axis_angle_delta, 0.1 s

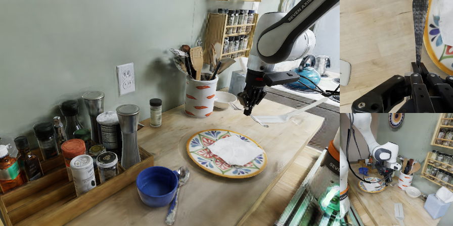R 330 -69 98, 2 2 -100, 27 96 3, 6. Camera 29 666 463, 62 -64 -46, -70 -71 4

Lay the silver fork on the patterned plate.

position: -1.1 8.4 0.4; rotation: -0.31 0.27 0.91 2.8; gripper: 0.0
